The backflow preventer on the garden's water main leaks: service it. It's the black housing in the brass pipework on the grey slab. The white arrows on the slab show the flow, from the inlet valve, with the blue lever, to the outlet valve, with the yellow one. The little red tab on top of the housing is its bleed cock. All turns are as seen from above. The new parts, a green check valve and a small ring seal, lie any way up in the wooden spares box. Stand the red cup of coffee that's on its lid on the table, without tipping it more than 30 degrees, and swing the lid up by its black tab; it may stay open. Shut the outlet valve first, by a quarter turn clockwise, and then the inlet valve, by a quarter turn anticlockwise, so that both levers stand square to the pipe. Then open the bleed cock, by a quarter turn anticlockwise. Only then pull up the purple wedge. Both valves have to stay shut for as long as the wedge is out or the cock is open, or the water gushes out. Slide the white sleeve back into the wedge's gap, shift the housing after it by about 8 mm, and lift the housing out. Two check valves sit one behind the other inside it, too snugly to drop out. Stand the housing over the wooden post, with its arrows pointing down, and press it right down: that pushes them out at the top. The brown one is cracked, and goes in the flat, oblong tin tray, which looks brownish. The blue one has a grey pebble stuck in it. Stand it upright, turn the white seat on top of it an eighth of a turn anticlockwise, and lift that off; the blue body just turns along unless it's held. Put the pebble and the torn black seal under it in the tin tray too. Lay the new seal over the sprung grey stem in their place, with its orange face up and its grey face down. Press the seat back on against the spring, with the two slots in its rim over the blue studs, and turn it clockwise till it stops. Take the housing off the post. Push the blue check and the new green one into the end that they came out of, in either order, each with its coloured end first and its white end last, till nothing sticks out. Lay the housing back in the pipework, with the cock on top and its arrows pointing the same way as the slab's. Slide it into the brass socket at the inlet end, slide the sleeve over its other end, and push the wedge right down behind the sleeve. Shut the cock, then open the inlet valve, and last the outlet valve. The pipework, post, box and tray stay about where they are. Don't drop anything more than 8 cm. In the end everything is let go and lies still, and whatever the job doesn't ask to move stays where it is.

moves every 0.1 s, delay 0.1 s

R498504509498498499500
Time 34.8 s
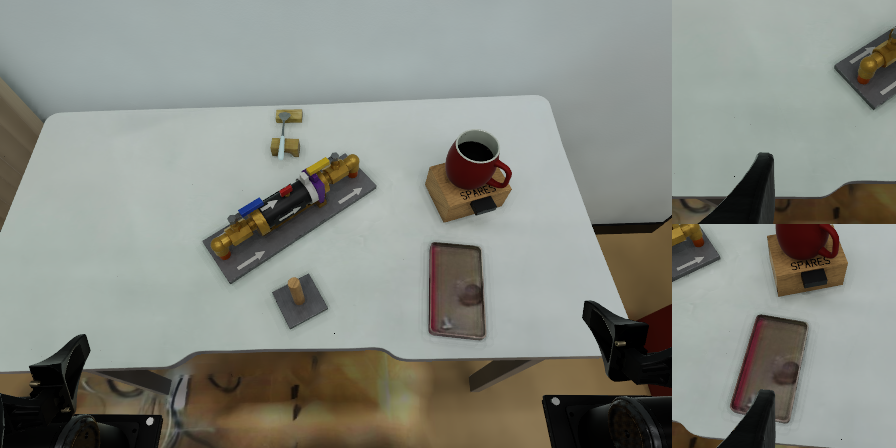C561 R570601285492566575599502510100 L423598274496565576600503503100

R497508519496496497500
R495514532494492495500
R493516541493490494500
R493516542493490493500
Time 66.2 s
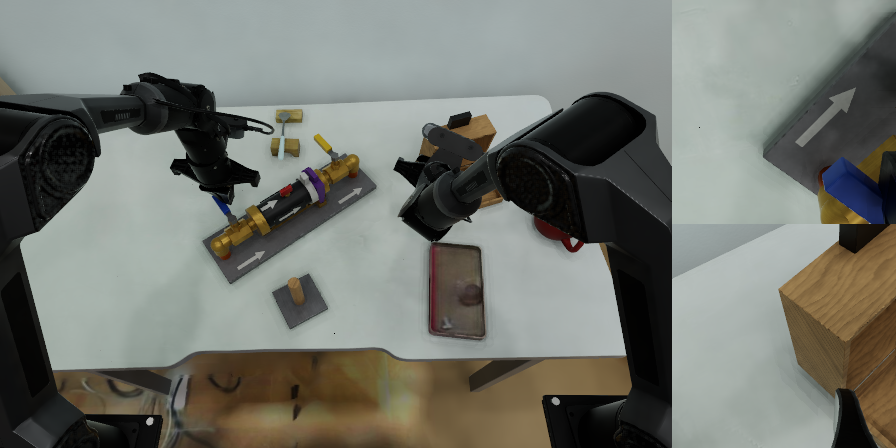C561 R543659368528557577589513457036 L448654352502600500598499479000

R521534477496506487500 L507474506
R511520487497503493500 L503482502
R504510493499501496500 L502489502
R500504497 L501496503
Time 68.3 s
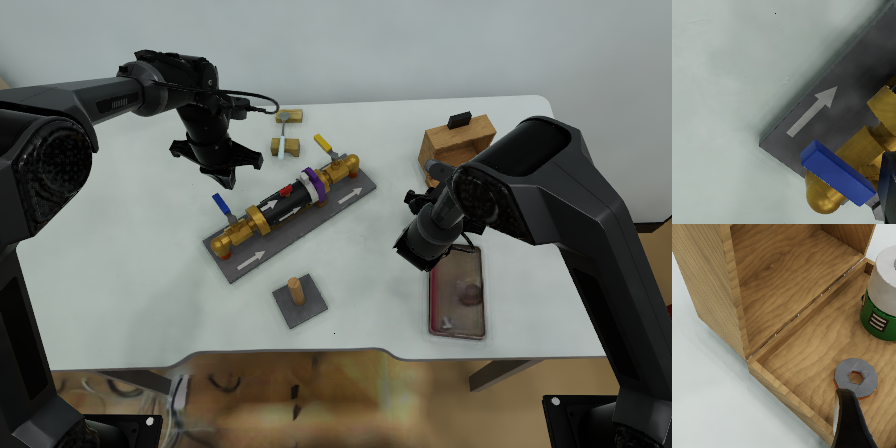C561 R550670360541555572587499451036 L450647354501600500598499478000

R507514516
R510518522
R510519521
R508518516
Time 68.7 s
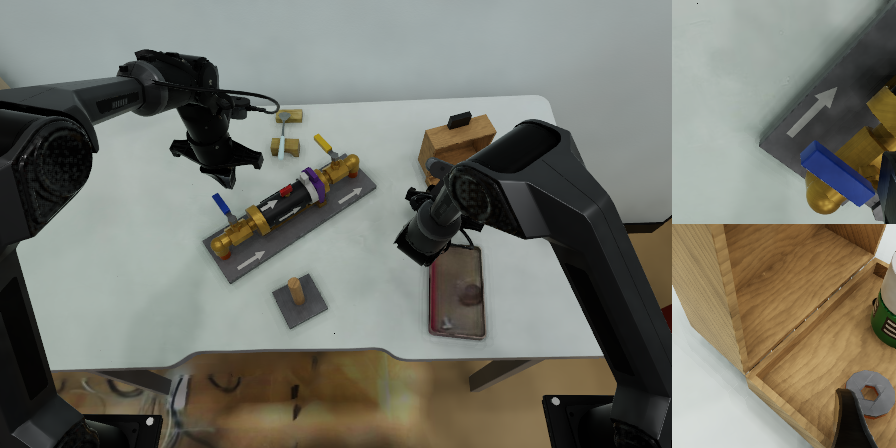C561 R552674365543555572586499450036 L450647354501600500598499478000

R504514510
R501511506
R500506504
R499504503
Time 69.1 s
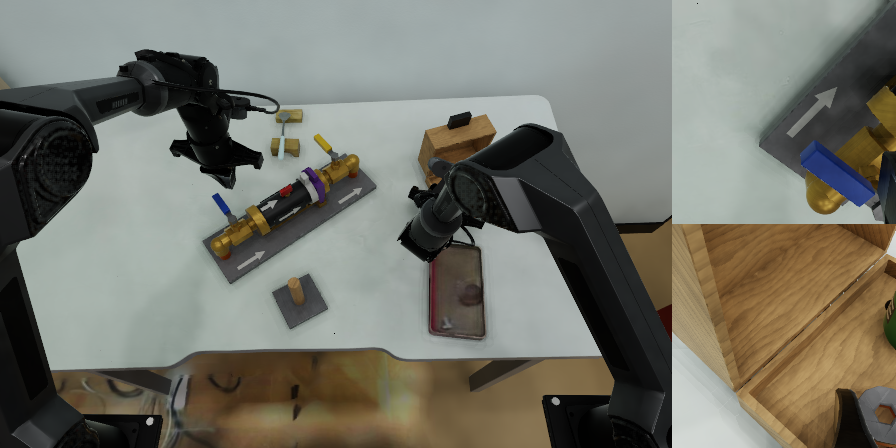C561 R553678368543554572587499450036 L450647354501600500598499478000

R499504501
R500504501
R500504500
R500504500
R500504500
R500504500
R500504500
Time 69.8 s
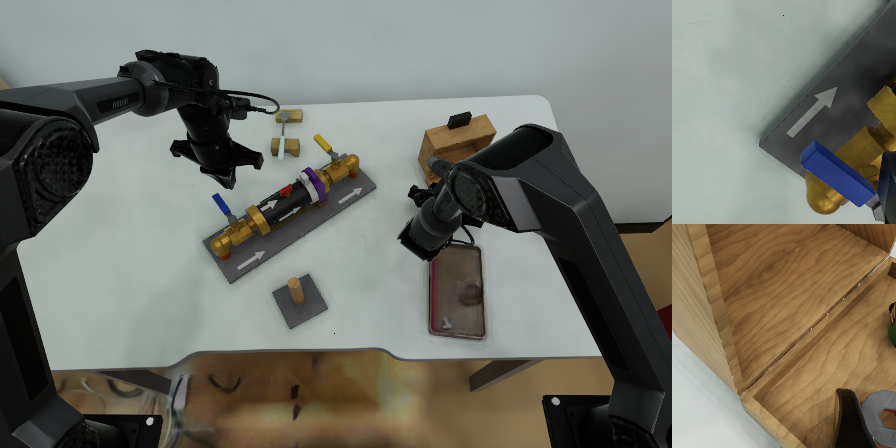C561 R553678369542554573587499450036 L450647354501600500598499478000

R500504500
R500504499
R499503499
R499503498498500501495
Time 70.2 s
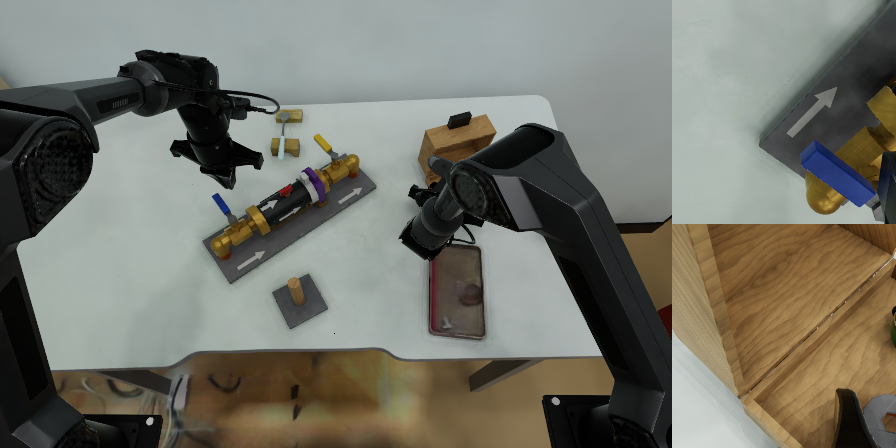C561 R553678369542554573587499451036 L450647354501600500598499478000

R499503498498500501495
R500503498498500501495
R500503497498500501495
R501503497498500501495
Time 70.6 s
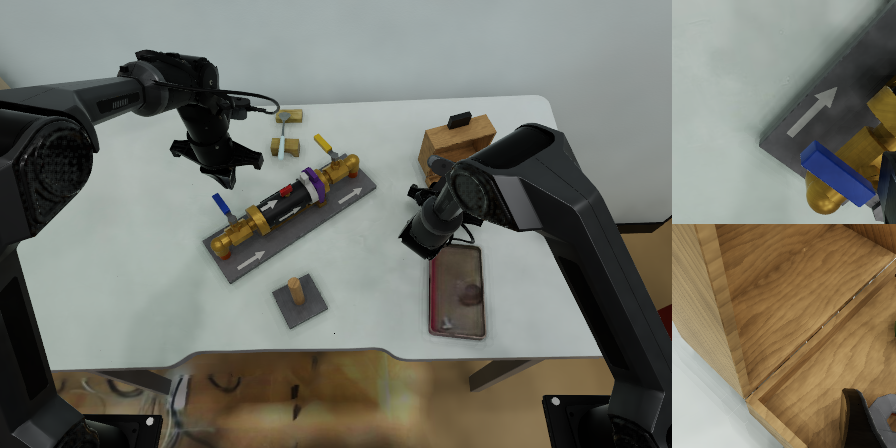C561 R553678369541555573587500451030 L450647354501600500598499478000

R501503497498500500495
R501503497498501500495
R502503497498501500495
R502503497499501500495
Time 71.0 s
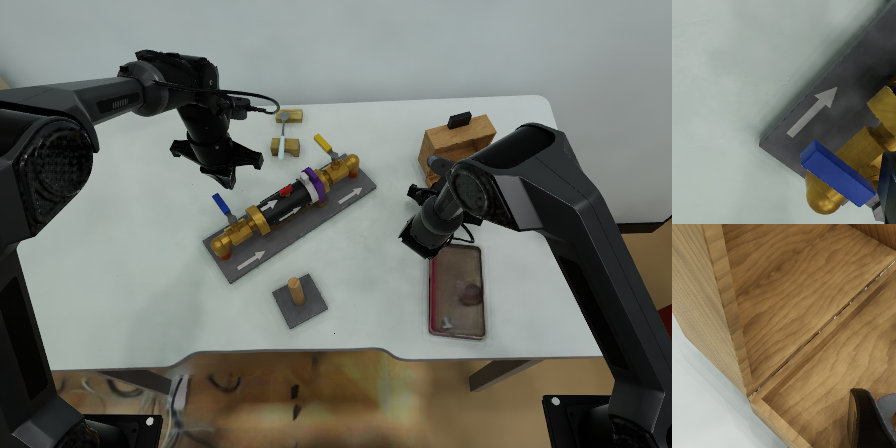C561 R553678370541555573587500451023 L450647354501600500598499478000

R502503496499501500495
R502503496499501500495
R502502496499501500495
R502502496499501500495
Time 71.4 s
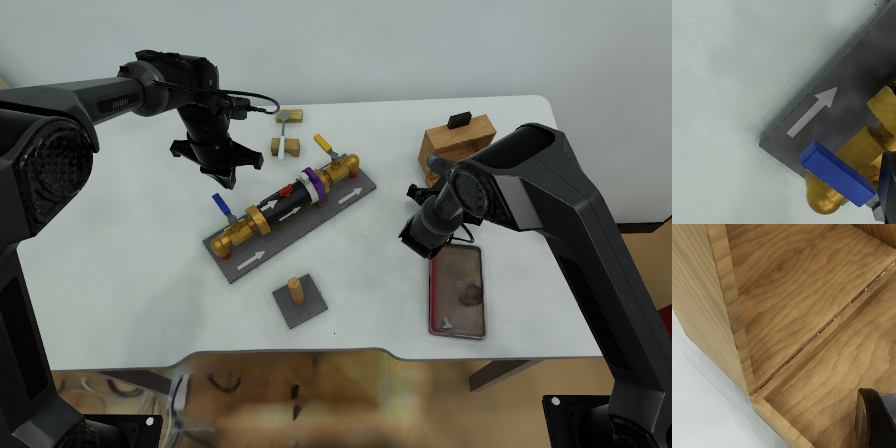C561 R553678370541555573587500452017 L450647354501600500598499478000

R502502496499501500495
R503502496499501500495
R503502496499501500495
R503502497499501500495
